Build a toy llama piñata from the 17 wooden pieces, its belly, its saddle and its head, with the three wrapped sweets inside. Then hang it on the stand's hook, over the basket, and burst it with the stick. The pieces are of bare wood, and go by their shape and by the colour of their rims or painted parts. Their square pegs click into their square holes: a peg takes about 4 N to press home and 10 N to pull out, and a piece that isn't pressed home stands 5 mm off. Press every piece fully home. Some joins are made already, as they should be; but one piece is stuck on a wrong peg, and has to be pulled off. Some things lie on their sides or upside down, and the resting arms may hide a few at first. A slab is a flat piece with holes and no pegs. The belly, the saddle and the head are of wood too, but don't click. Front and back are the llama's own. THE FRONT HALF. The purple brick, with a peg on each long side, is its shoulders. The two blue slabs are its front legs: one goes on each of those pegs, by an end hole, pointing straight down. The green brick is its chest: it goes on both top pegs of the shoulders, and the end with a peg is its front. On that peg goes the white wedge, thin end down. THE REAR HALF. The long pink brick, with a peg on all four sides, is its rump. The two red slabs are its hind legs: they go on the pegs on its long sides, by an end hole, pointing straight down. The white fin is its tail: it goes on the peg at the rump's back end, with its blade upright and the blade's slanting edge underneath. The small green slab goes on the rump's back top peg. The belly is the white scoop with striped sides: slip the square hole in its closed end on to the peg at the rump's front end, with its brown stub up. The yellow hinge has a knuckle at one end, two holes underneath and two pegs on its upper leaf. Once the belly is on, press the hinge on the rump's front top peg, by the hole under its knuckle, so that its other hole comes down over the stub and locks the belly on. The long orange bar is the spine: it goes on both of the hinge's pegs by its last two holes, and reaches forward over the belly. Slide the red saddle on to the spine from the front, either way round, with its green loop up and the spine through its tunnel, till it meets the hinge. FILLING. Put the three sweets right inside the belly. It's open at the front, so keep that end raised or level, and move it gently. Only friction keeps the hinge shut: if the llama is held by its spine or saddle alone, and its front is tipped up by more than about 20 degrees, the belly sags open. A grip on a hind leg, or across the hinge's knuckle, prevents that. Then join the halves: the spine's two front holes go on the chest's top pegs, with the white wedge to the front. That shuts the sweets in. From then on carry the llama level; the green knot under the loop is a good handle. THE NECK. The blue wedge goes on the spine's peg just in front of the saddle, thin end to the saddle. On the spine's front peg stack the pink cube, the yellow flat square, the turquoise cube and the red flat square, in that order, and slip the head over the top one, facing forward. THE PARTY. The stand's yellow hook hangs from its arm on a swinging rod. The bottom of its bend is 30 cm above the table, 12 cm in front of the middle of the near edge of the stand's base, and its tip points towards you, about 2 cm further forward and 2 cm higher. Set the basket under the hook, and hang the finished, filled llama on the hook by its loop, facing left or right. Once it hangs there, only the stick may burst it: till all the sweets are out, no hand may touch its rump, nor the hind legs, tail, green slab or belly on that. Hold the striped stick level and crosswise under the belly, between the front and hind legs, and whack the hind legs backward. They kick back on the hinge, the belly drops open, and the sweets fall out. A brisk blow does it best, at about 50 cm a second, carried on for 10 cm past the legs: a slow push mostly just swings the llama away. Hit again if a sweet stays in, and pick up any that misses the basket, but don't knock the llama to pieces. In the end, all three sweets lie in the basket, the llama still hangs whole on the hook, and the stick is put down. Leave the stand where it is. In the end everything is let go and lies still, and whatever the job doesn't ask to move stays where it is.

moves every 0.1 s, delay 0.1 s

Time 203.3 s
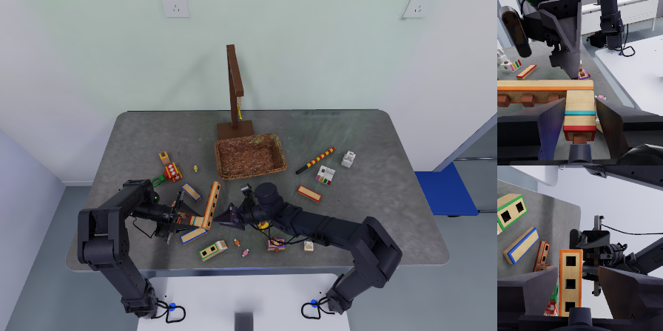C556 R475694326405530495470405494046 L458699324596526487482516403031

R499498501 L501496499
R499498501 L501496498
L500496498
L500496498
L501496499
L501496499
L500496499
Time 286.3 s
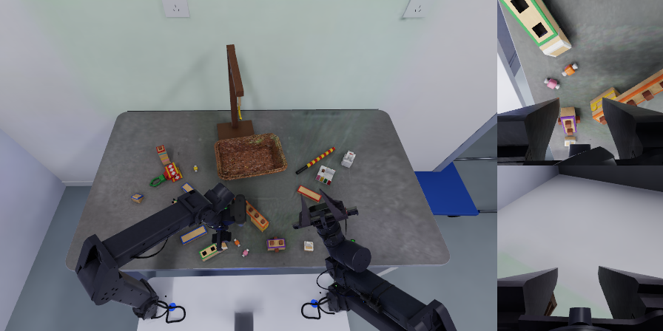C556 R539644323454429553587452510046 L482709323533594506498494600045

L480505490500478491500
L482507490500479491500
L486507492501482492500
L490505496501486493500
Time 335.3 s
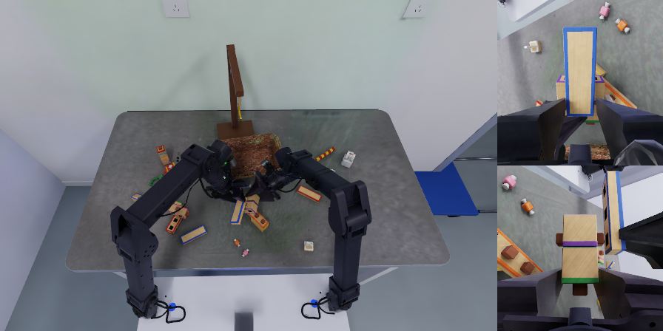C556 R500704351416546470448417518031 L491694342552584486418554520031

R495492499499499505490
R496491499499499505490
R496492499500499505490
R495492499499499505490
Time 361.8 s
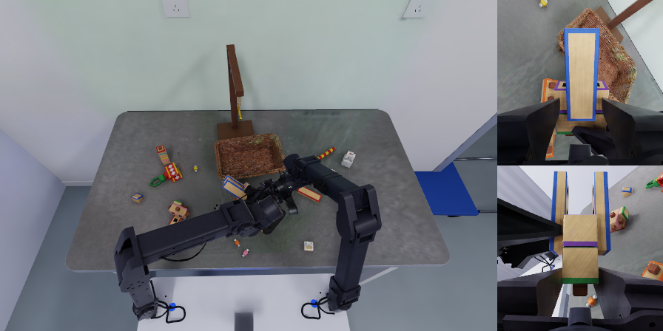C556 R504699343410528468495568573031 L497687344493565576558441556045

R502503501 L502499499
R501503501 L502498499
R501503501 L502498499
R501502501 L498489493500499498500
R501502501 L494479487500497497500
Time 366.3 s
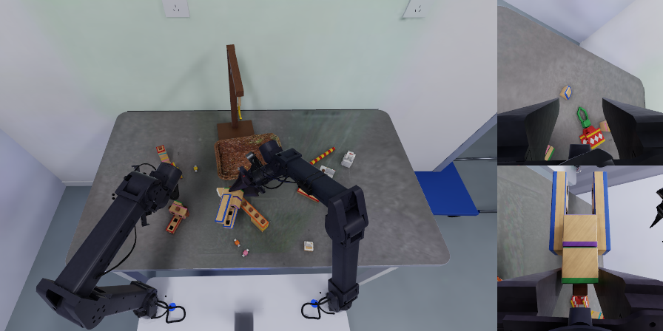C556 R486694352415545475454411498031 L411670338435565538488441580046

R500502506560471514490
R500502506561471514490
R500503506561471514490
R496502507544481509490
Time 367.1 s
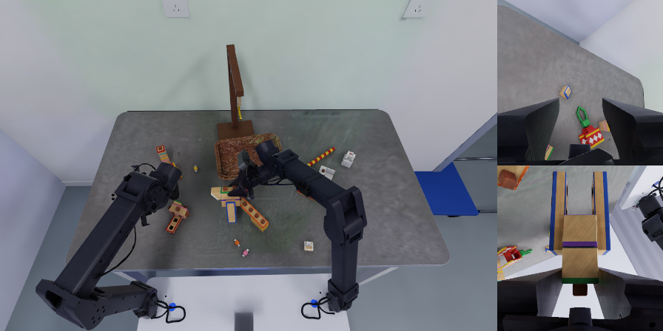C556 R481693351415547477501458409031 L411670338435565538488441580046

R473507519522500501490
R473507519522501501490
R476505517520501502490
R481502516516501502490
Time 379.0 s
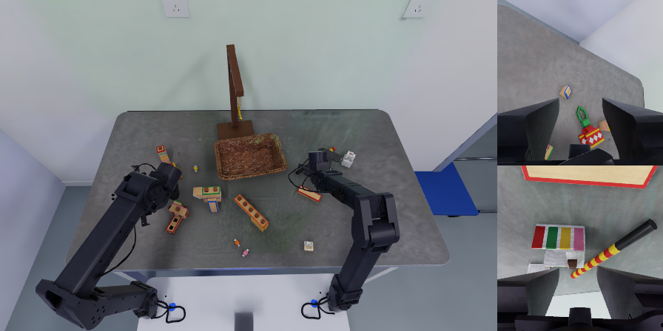C556 R574719389532572562413497549042 L411670338435565538488441580046

R503499499
R502499500
R502499500
R502499499
R502499499
R502499500
R502499500
R502499500
R502498499
R502498499
R502499500
hold
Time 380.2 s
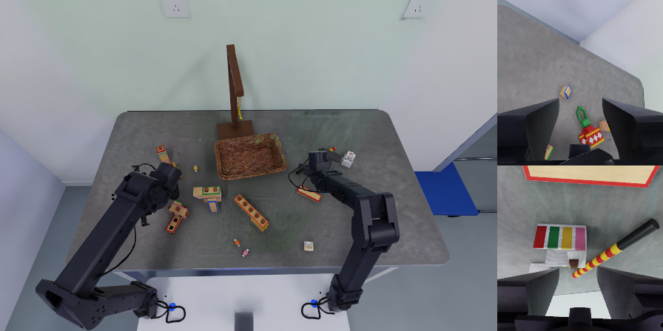C556 R574719389533572561413498549042 L411670338435565538488441580046

R505504504
R508510508
R509512510
R506509510
R503504509
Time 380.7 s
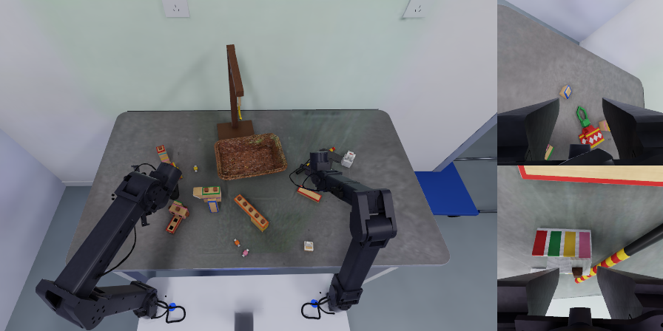C556 R577724392534572560414498550042 L411670338435565538488441580046

R503503508
R503504506
R503505506
R503504506
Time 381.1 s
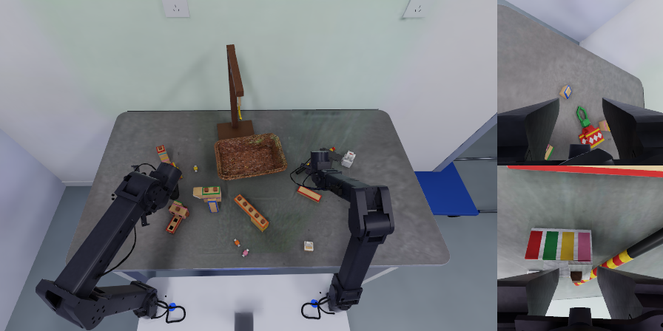C556 R578726394534572561414498550042 L411670338435565538488441580046

R502502505
R502502504
R502503504
R501501503501500500460
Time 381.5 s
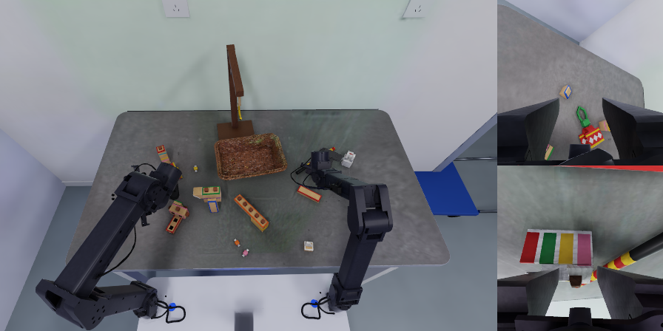C556 R579727395534572561414498550042 L411670338435565538488441580046

R501499502501500500460
R500499502501500500473
R500499501501500500479
R500499501501500500479
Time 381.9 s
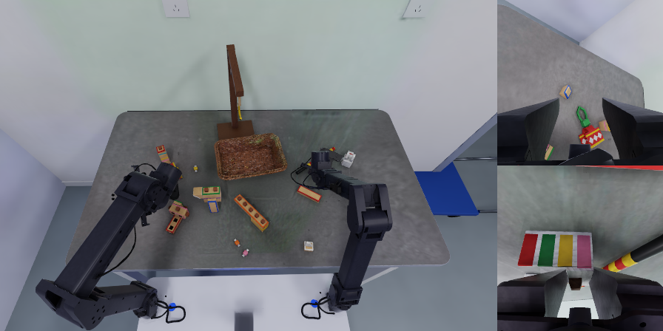C556 R579728396534572561414498550022 L411670338435565538488441580046

R500499501501500500479
hold
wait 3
R499486500 L496495501503498500500
R497472499500499500490 L492490502507496499500
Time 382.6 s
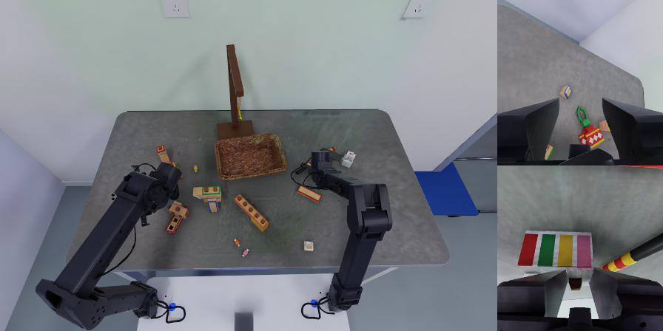C556 R579727396534572561414497550022 L411670338435565538488441580046

R489466495499496500490 L489486503510494499500
R480468490499492500490 L489483504511494499500
R475475486497490500490 L489484503511494499500
R474478483497489500490 L489483502511494500500
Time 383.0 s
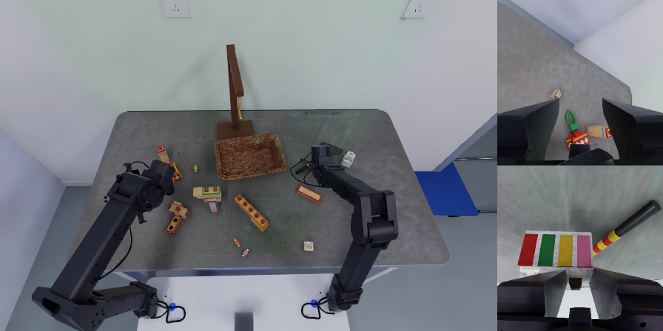C556 R574716394530571563411497545022 L407666338434563541482433572046

R473481481497488500490 L489483502511494500500
R471482480497488500490 L488482502512494500500
R481488487497492500490 L491487501508496500500
R479491488497490500490 L491486500509496500500
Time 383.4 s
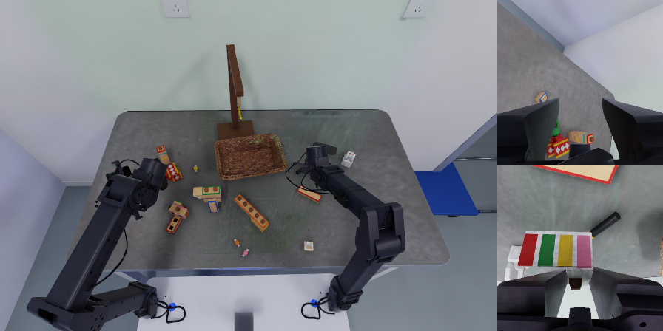C556 R564708387520573565405498532022 L404661338431558544477425562046

R473491486497487500490 L488483500511494499500
R469490486498486500490 L487482500511494500500
R467493487498485500490 L493488500507496500500
R467495487497484499490 L497494500504498500500
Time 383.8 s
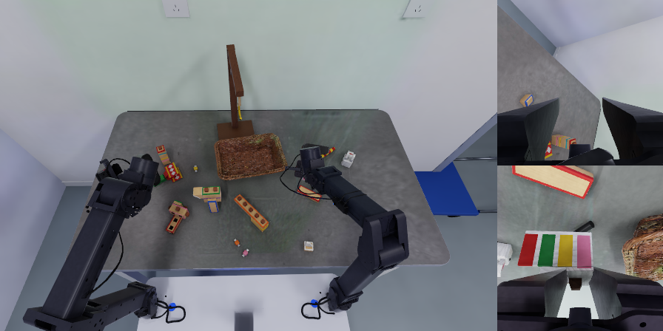C556 R554705383510575565402498517022 L400656338429554546473420553046

R472496489497486500490 L498497500
R471496489498485500490 L499497501
R468494488499484500490 L499498501
R472494490499486500490 L499498501
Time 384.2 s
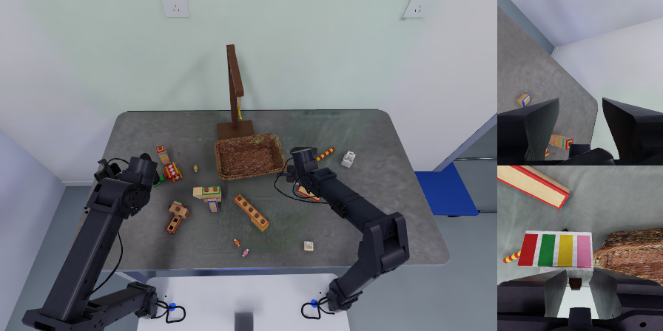C556 R543704378498577564400499499022 L400655337429553546472419551046

R471497488498485500490 L499498501
R468497487498484500490 L499497501
R472496490499486500490 L499498501
R471495489499486500490 L499498501
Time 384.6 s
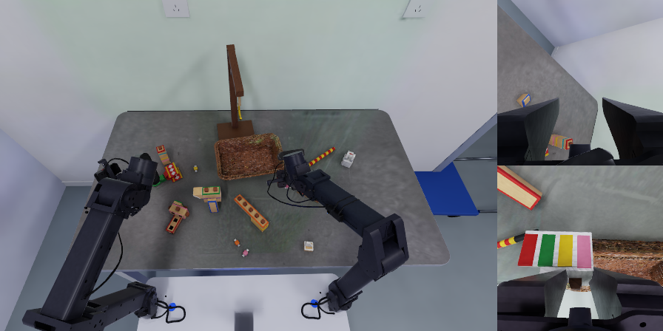C556 R532703373486579560402499480022 L400655338429553546472419551046

R469496487499484500490 L499498501
R472497488499486501490 L499497500
R472498486499485501490 L499497500
R470497484500484500490 L499498501
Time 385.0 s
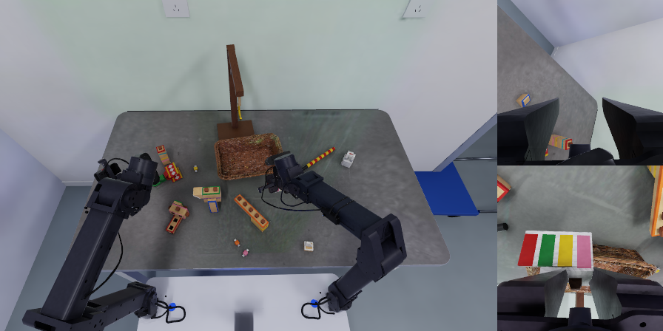C556 R521703368475580555408498461022 L400655337429553546472419551046

R473497486500486501490 L499498501
R473497486500485501490 L499498501
R470497484500484501490 L499498500
R473497485500486501490 L499498500
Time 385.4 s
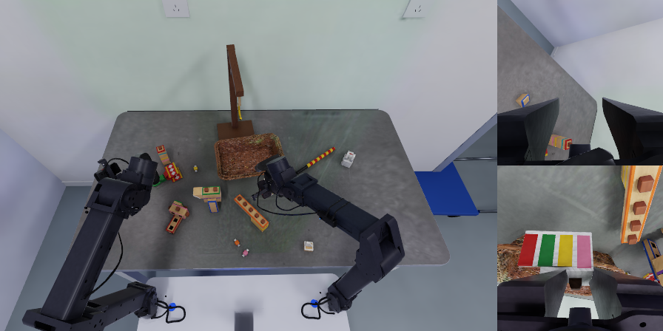C556 R512703363466580550416498447022 L400655338429553546472419551046

R473497483499485501490 L499498500
R472497481500483501490 L499498500
R475497482500485501490 L499498500
R474497481500485501490
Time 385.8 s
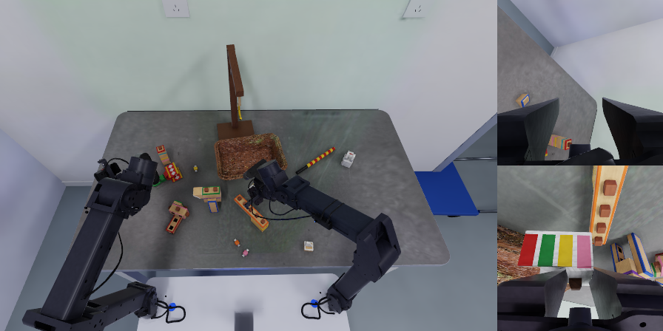C556 R501702356457580542427497431022 L400655338429553546472418551046

R472497479500484501490
R476497481500486501490
R476497479500485502490
R473497477500484502490
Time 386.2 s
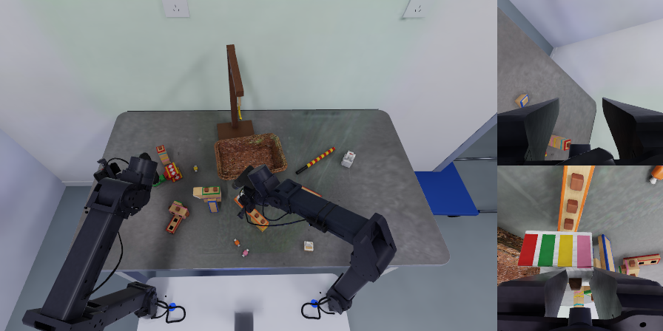C556 R492702349450579534441497419022 L400655338429553546473418551046

R476497480500485502490
R476497478500485502490
R475497475500484502490
R477497477499485502490
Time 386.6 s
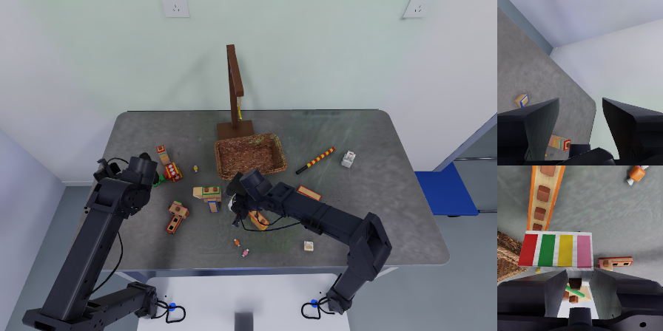C556 R484702341443579524456496410022 L400655338429552546472418550046

R477498476499485503490
R476498474500484503490
R478498476500485503490
R477497476500485503490
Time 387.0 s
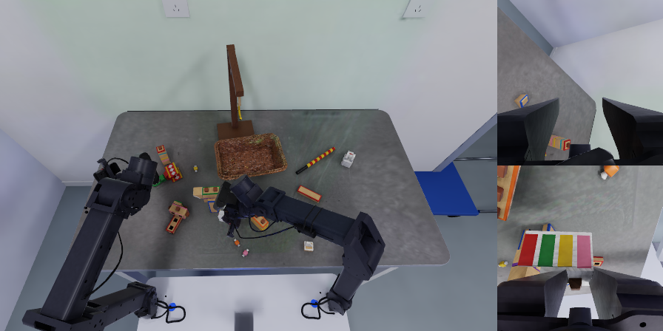C556 R476703332439578512474495404022 L400655338429552546472418550046

R475498474501484503490
R478498475500485503490
R477500474500485504490
R475501474500484504490
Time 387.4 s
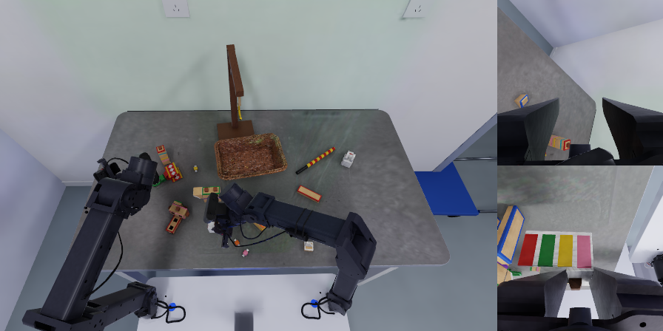C556 R468704323436577501492495400022 L400655338429552546472418550046

R476501474500485504490
R475504475500486504490
R473507477500486504490
R471509476499485504490
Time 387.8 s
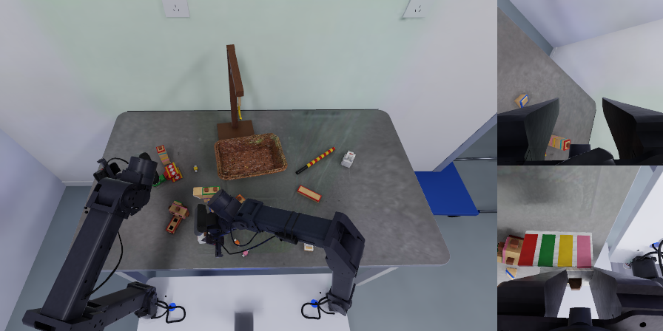C556 R460706314434575490509495401022 L400655338429552546472418550046

R471512475499486504490
R472514477499487504490
R474514480500489504490
R481508485500491503490
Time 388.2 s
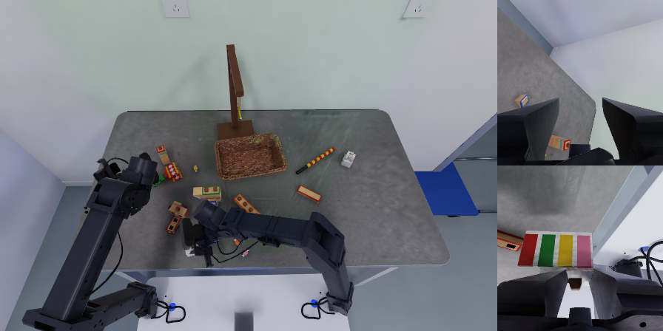C556 R449713306435573480525495403022 L400655338429552546472418550046

R487509489499494503490
R491511491499495502490
R493512492499496502490
R494510492499496502490
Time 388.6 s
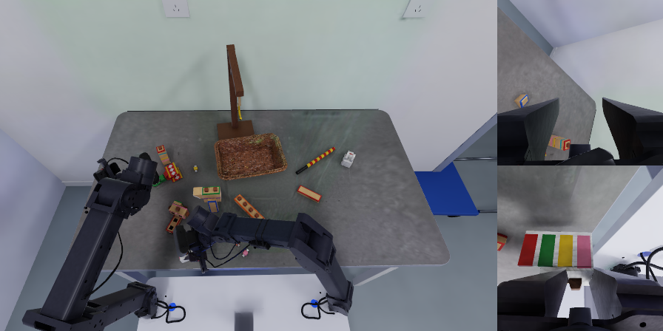C556 R445718303435572476531497405022 L400655338429552546472418550046

R494507493499496502490
R496506493498497501490
R497506493498497501490
R496504494499497502490
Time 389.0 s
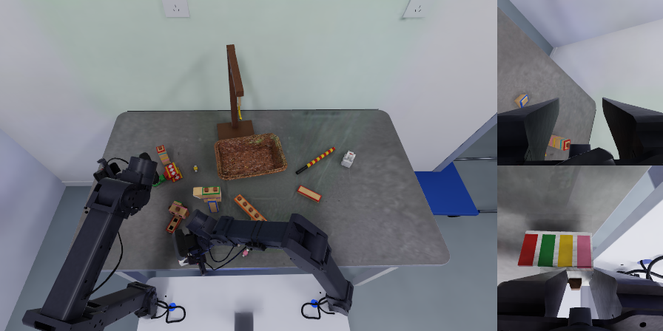C556 R444722301435572474534497406022 L400655338429552546472418550046

R496505494499497501490
R496505494498497501490
R498502494
R498498495
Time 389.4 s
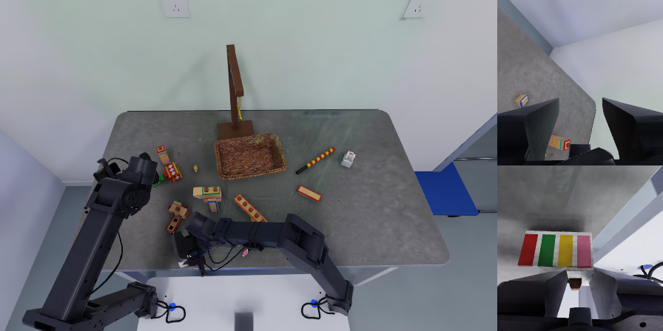C556 R443725300436572473535496406022 L400655338429552546472418550046

R498497496
R499497496
R499497496
R499498496
R499498496
R499498496
R499498496
R499498496
